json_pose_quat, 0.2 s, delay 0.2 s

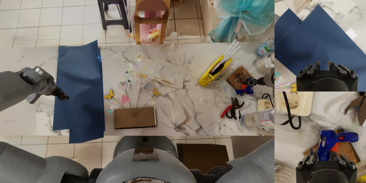R 460 -637 21, 21 1 -98, -8 100 -1, 35. L 350 434 143, 0 -1 -100, 65 76 -1, 23. Camera 141 4 1055, 25 4 -97, 1 -100 -4
{"right": {"position": [0.460, -0.637, 0.021], "rotation": [0.108, -0.039, 0.993, 0.002], "gripper": 0.035}, "left": {"position": [0.350, 0.434, 0.143], "rotation": [0.004, 0.349, 0.937, -0.004], "gripper": 0.023}}

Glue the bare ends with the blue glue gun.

{"right": {"position": [0.461, -0.637, 0.034], "gripper": 0.000}, "left": {"gripper": 0.024}}
